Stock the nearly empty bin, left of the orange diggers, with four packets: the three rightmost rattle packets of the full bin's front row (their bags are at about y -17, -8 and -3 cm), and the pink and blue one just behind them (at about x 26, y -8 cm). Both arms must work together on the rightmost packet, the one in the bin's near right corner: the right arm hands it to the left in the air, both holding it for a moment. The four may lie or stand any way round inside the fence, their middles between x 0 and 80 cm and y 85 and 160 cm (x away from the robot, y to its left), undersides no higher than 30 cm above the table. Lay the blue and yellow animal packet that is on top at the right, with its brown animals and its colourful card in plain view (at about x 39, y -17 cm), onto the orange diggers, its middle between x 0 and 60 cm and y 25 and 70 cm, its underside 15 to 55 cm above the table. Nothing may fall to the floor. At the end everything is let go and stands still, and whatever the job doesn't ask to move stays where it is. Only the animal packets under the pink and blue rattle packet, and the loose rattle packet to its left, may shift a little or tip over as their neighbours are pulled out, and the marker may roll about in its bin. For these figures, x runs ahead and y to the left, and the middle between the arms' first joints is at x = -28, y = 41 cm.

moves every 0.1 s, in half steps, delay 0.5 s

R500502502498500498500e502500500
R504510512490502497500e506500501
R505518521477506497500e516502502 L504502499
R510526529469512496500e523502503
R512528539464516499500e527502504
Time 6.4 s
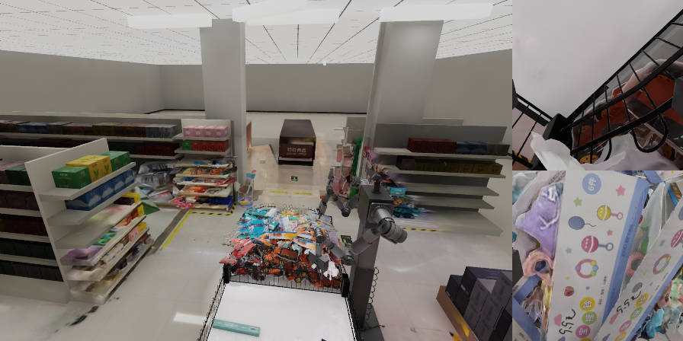C520 R659841820473596502515502599080e729829821 L611839616503600500443501582080e668814626

R515528544458516502500e531502506
R519522550454520505500e529502508
R520516554457522508500e531500508
R520510556461522512500e529500508
R520504552468520513500e527500508
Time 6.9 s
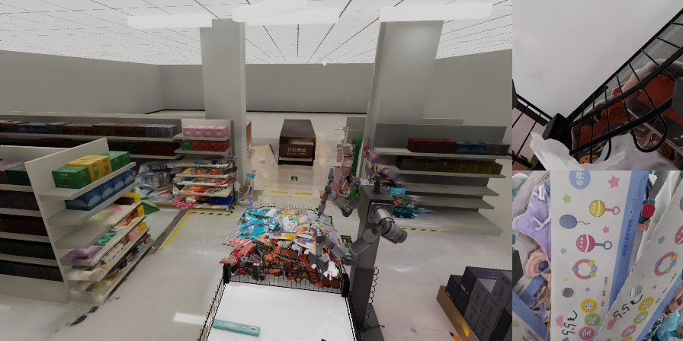C520 R660845824473594481522525594080e733829821 L611839616503600500443501582080e668814626

R517502544475518510500e521500507
R513502531489512506500e513500504
R506500511e505500503
hold
hold
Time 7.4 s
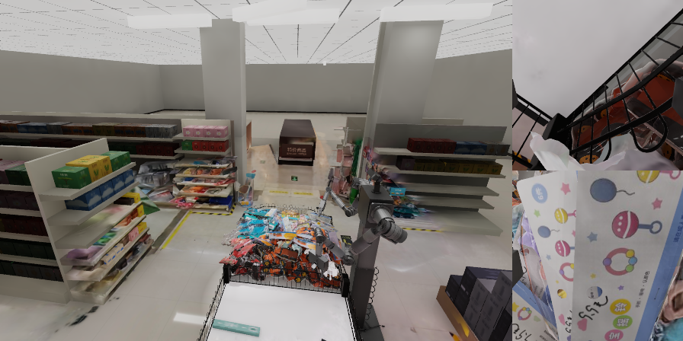C520 R665849838457576451534564569080e740830822 L611839616503600500443501582080e668814626

hold
hold
R495508497500498500500
R490518489
R488522486
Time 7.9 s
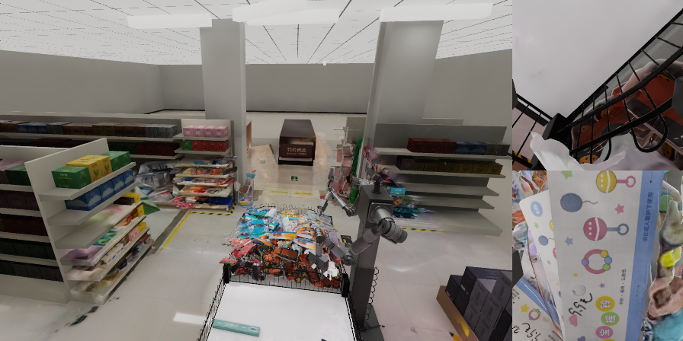C520 R666849841454573450535567566080e742830822 L611839616503600500443501582080e668814626

R488522486498500500500
R490522485 Le500504484
R490522485498498500500 Le499504480
R489522483 L499500496
R490518485498500500500
R492512489
R497508492
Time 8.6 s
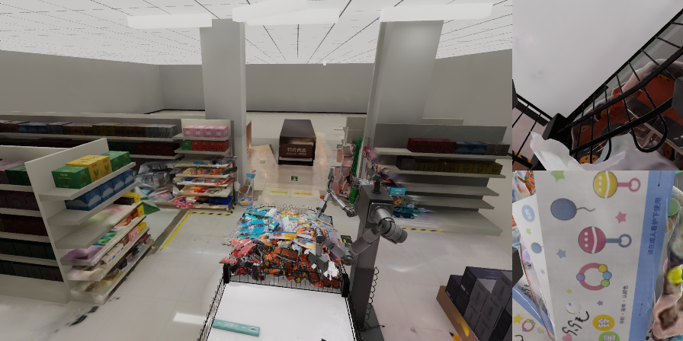C520 R663854838453573450535567565080e742831820 L611840617503600501443501582080e668815626

R497504496
Le498502486
R500500500500500500475 Le500502488
R500500500500500500475
R500500500500500500484
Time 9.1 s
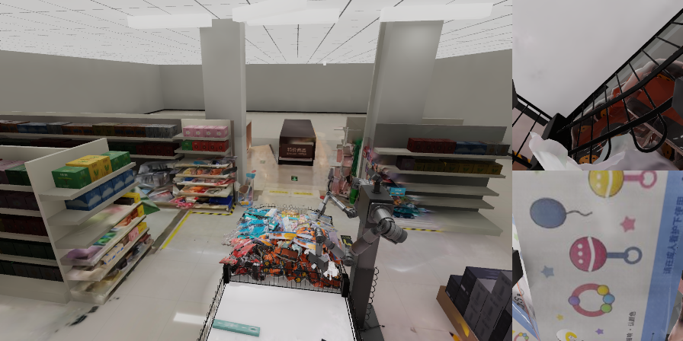C520 R660858835453572449534568565080e742831817 L611840616503600501443501582080e668815624

R500500500500500500485
R502500500500500500486
R500500500500500500486
R500488500 L496490501503500504492
R502476500 L492478501507502505492
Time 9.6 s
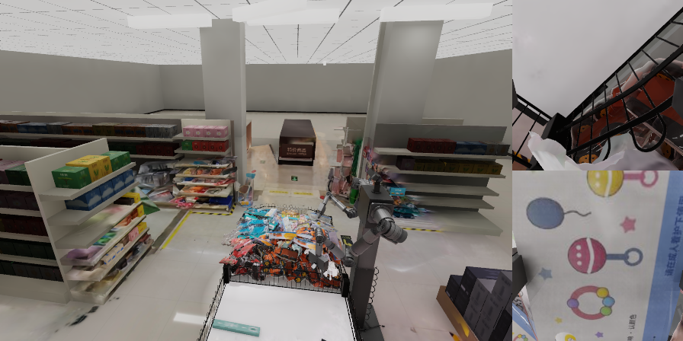C520 R660858835453572448534568564071e742831817 L611840616503600501443501582080e667815623

R500472502 L490474501509502507500
R498472502 L488474500507500509500
R500472502 L488476502507500507500
R500470502 L488476502509502507500e488494486
R498476502 L490480501507502505500e489496481
R498476502 L492480497505500505493
R500474500 L490476499507502507493
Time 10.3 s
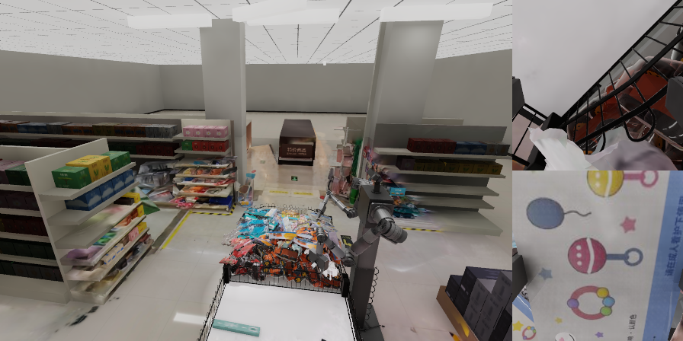C520 R661854834454572448535568564071e741831817 L610835617499600506443495582073e666814622

R500472502 L488474502507502507500
R498470502 L488474502507500507500
R498470502 L488474502509502509500
R498472502e501494522 L488476502509502509500
R498478502e507496523 L492480499505500505500e492494485
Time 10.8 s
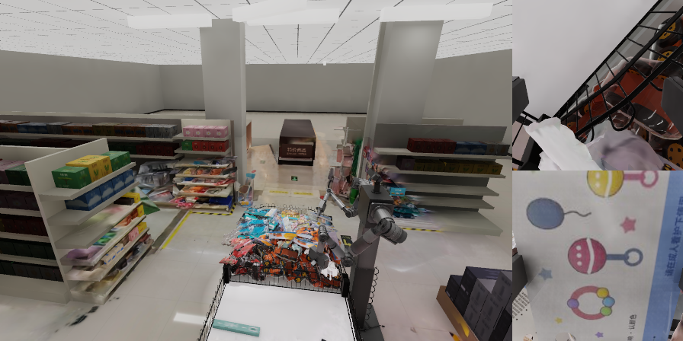C520 R661847834454572448535568564071e738830819 L607830617493599513445486583067e663812620

R502480502 L492480499505500505492e491494483
R502474502 L490478497507502507492
R500470502 L488474500507502507500
R500470502 L488474502507500507500
R500472502e506492529 L488474502509502507500
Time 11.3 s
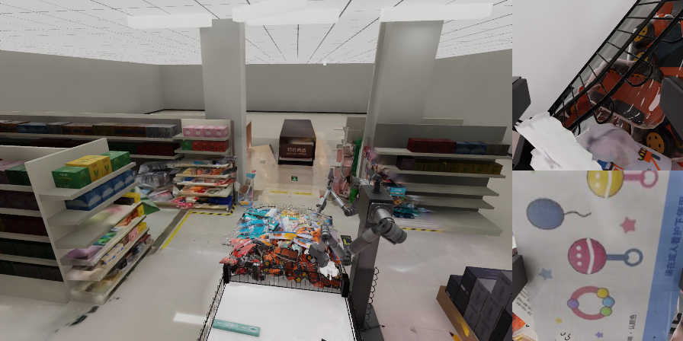C520 R661840834454572448534569564071e736829823 L605823618487597520447476582067e661810620

R498472502e511492533 L488474502509502507500
R503482504 L492480501505500505500e494496485
R500478502 L492480501505502505492e493496483
R500472500 L490476497507502507492
R500470502e507490533 L488474500509500507500
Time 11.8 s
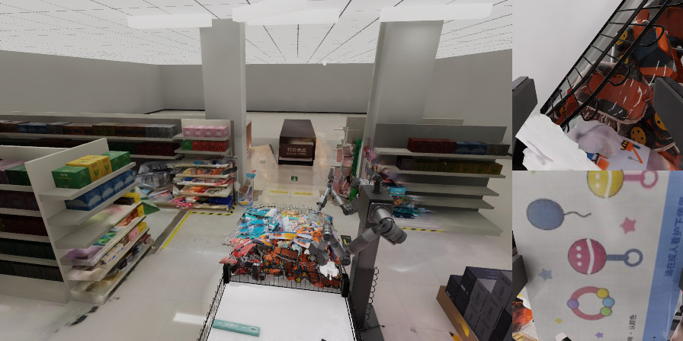C520 R661832834453571448534569564071e734828826 L602817618482595527451467581060e658808618

R500470502e514488538 L488474502507500507500
R505476505 L490474501507502509500
R501474504 L490474501509502509500e493494483
R498476502 L492480499507500505500e495496479
R498476500e513488534 L492482497505500505492
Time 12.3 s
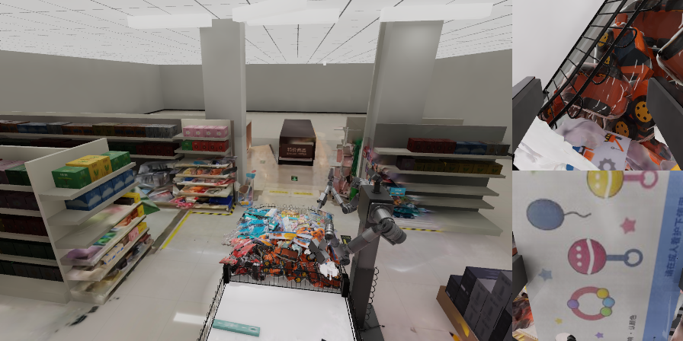C520 R661825834453571447534569564071e734826832 L599811618477591534453459579053e656806616

R500474500e520484542 L490478499507502507492
R505474503 L490474501507502507500
R503472504 L488474502507502507500
R500470502 L488474502507502507500e493494481
R498472502e509482537 L490474499509500507500e495496477
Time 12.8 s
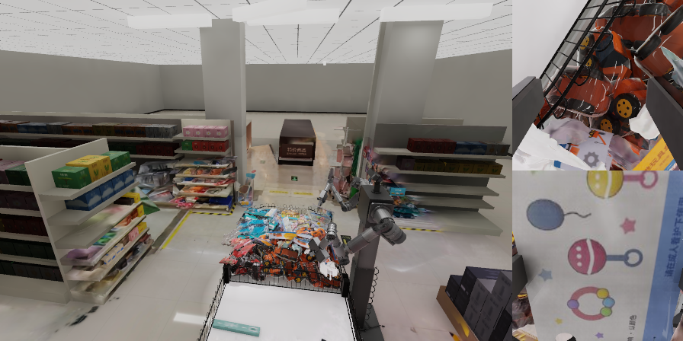C520 R661818834453571447534570563071e733823838 L597805619472587540457452576048e654804614

R498478500e522482541 L493482495505500505500
R505494505 L496492499
R503498504
hold
hold
